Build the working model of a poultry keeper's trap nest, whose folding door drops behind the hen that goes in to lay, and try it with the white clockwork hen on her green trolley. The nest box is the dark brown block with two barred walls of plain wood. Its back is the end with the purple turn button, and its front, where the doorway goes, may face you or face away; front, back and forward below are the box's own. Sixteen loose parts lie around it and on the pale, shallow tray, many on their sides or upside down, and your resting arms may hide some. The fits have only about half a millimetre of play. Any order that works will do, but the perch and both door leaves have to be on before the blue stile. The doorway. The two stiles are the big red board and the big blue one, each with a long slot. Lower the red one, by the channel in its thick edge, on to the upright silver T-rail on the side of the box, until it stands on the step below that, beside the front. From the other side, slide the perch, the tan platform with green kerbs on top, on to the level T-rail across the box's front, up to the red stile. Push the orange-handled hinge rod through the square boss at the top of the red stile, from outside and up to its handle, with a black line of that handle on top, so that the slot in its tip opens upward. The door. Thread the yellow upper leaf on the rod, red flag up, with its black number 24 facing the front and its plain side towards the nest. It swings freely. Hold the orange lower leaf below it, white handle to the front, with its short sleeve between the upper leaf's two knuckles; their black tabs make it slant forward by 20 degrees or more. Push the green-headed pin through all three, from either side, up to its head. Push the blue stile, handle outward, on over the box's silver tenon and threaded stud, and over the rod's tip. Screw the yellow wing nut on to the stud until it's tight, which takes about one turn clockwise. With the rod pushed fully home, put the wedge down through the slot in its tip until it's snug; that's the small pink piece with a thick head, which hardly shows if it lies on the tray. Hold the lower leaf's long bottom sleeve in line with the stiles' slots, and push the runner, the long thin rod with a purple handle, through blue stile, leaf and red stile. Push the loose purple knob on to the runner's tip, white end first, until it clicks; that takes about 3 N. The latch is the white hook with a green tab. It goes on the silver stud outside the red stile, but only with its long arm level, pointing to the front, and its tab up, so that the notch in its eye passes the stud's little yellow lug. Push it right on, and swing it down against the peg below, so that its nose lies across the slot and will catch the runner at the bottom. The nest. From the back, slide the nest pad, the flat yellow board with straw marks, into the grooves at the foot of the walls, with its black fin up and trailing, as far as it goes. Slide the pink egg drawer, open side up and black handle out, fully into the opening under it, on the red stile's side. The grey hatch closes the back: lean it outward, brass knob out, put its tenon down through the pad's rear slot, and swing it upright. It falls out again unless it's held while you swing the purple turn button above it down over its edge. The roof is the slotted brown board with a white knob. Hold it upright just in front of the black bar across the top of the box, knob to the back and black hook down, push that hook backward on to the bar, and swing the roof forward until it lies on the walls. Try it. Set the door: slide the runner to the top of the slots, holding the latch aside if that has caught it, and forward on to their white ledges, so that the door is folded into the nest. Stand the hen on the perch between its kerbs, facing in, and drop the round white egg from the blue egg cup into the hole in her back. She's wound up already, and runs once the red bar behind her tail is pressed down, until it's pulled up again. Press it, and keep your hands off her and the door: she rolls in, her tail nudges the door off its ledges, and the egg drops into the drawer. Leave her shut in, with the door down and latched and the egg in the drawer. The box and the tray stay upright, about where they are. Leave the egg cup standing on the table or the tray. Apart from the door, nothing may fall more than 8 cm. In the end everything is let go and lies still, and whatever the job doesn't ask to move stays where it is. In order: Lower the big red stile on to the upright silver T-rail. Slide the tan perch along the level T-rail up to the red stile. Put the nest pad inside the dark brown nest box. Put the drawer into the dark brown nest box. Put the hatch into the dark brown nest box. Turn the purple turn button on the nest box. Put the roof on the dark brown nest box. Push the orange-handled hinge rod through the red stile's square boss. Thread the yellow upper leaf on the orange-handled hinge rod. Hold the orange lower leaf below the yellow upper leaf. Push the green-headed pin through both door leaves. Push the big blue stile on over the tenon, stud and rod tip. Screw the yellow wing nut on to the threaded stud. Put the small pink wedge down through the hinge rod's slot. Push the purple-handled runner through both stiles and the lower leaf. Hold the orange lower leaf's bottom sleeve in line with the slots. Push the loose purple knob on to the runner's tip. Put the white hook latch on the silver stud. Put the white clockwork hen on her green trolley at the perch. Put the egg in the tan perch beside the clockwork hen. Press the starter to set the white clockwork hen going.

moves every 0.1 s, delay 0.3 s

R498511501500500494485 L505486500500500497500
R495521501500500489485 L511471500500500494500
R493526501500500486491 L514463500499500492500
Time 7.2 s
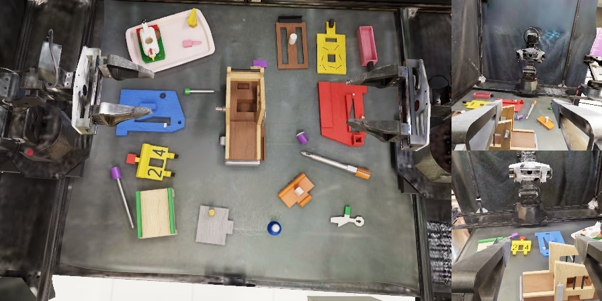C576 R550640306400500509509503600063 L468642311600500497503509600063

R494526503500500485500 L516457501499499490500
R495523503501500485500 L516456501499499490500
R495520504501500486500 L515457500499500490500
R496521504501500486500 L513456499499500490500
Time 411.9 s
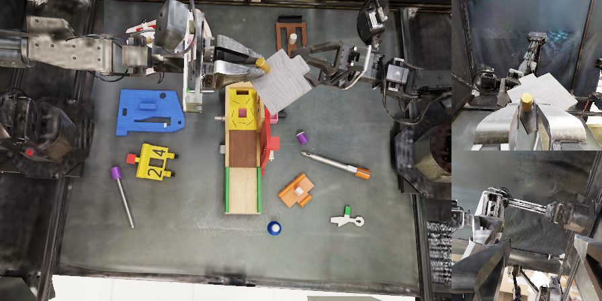C576 R526648329403500523505598521062 L515624314599510499501508600014

R505544512496504491500 L506513528492490508490
R507544510497504491500 L505514528491491508490
R509543510497504490500 L504514527491491508490
R509540509497504491500 L503511525491492507490
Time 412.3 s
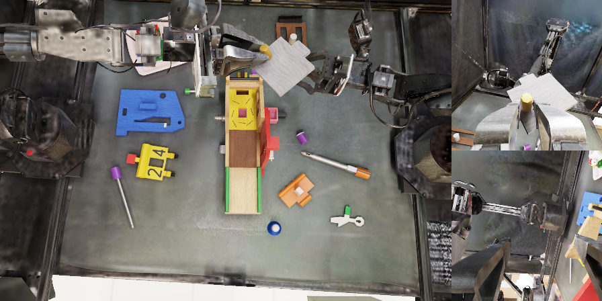C576 R526663331404512526516597516062 L516630323597521508488517598014

R507528508498503494500 L503507518493494505490
R507524507499503495500 L502505515494495503490
R508522507499503495500 L502504513496495503490
R508521506499503495500 L502505513496495503490
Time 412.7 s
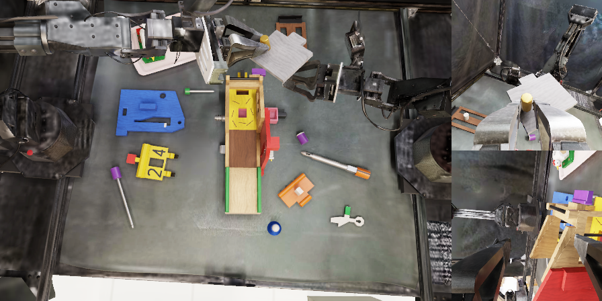C576 R529676333407523528527596511062 L517636330594531514477525594014

R507518506499502496500 L502502512497496502490
R507515505500502497500 L501501511498497502490
R506513505500502497500 L501499511498497501490
R505511504500502498500 L502500510498497501490
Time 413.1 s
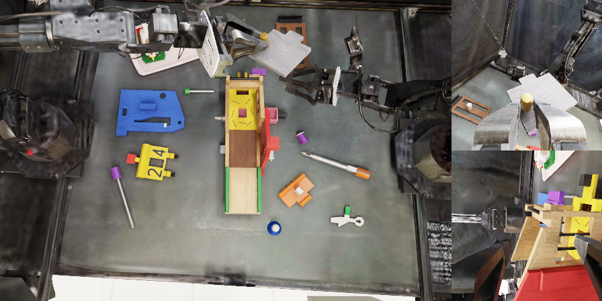C576 R530682334409529529532594509062 L517639333592536516472530591014

R505511504500502498500 L502499510499497501490
R505511504500502498500 L501499509498497501490
R505510504500501498500 L501499509
R504507503 L502497507
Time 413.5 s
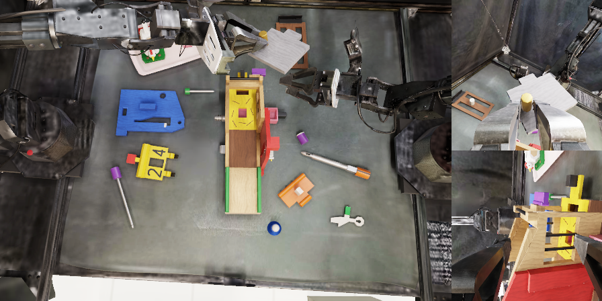C576 R531686334410531530535593508062 L517640335591539517469531590014

R504504503 L502496507
R503502503 L502495505
R503503503 L502496505
R503503503 L502496506
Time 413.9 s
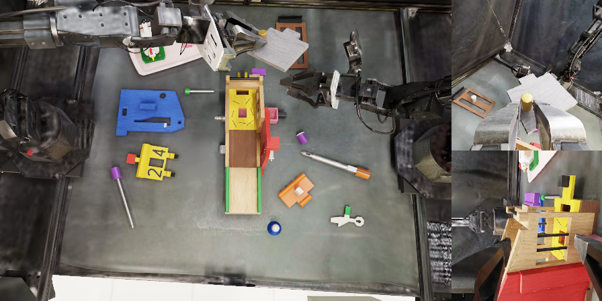C576 R532688335410533530536593507062 L517641336590540518468532589014

R503502504 L502496505
R503502504 L502496505
R502502503 L502496506
R502502503 L502495505
R503502503 L502495505
R503501503 L502495506
R502501504 L502495505
R502502503 L501495506
R503502504 L501495506
R502501503 L502495505
R503501503 L502495505
R502501503 L502495505
R502502503 L502495505
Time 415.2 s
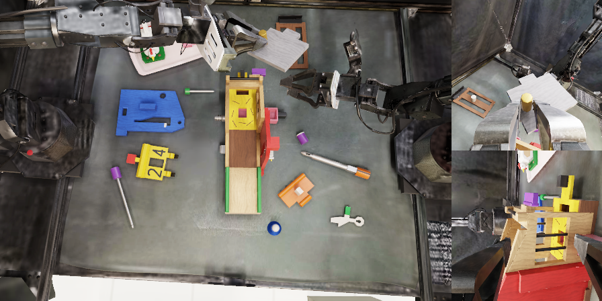C576 R532688335410533530536593507062 L517641336590540518468532589014

R502501503 L501496505
R502501503 L502495505
R502502503 L501496504
R502502503 L501497503
R502501503 L501496504
R502501502 L501497503
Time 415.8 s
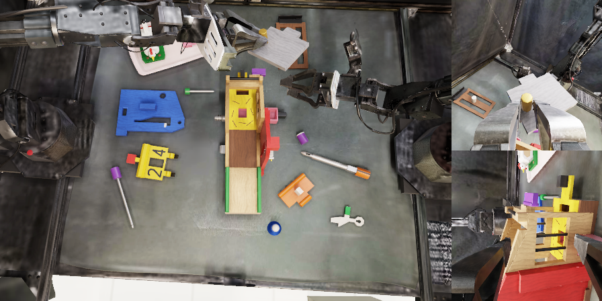C576 R532688335410533530536593507062 L517641336590540518468532589014

R501501501 L501496503
R508516501499502495500 L500503509497496502490
R513529502497503492500 L499510515493494505490
R517539501496503490500 L498514519491492507490
R512527501498502493500 L497517522489491509490
